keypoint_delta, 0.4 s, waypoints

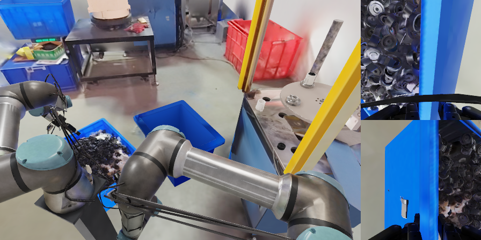R -335 987 600, -49 71 51, -49 -70 52, 30. L -693 983 977, 66 74 -11, -58 60 56, 29. Camera 1236, 0 66 75, 100 0 0

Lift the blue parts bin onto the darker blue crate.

R497459506482474520511515489 L502465505520481485486516518
